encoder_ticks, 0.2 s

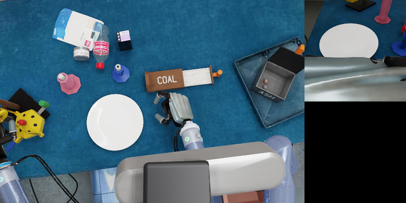R joints 45 -106 18 -111 -23 88 -37, 376 -22 109, -1 86 -51, 100 1 -1, 33, tips -34 82 131, -32 137 132, -28 83 92, -42 84 79, -72 97 92. L joints -13 -72 -10 -121 45 93 -28, 354 420 252, 79 -61 -2, 61 79 -1, 18, tips 16 85 122, 13 125 124, 15 85 84, 29 85 71, 58 99 87. Camera 239 3 1121, 16 -1 -99, -6 -100 0
2561,845,2255,787,1784,3044,1624,33,-34,82,131,-32,137,132,-28,83,92,-42,84,79,-72,97,92,1896,1232,1929,674,2558,3111,1729,18,16,85,122,13,125,124,15,85,84,29,85,71,58,99,87

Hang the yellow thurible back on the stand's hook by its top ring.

2561,845,2255,787,1784,3044,1624,40,-33,83,130,-32,136,132,-28,83,92,-42,84,79,-72,97,92,1892,1231,1925,693,2550,3096,1719,0,16,84,122,13,125,124,15,85,84,29,85,71,58,99,87
